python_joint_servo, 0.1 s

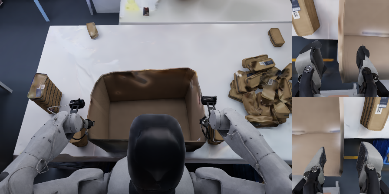R joints 115 -59 -93 -135 65 22 48, 297 -302 397, 29 -1 -96, -3 -100 0, 55. L joints -113 -55 105 -136 -62 14 -40, 300 324 376, 30 -4 -95, 6 -100 6, 55. Camera -15 12 1351, 44 0 -90, -1 -100 0
right.servo_j([2.002, -1.031, -1.631, -2.351, 1.130, 0.388, 0.833])
right.gripper.move(0.055)
left.servo_j([-1.972, -0.969, 1.834, -2.373, -1.076, 0.250, -0.692])
left.gripper.move(0.055)

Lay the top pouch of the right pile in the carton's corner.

right.servo_j([2.051, -1.036, -1.666, -2.252, 1.087, 0.332, 0.946])
right.gripper.move(0.062)
left.servo_j([-2.022, -0.986, 1.891, -2.285, -1.040, 0.183, -0.781])
left.gripper.move(0.064)
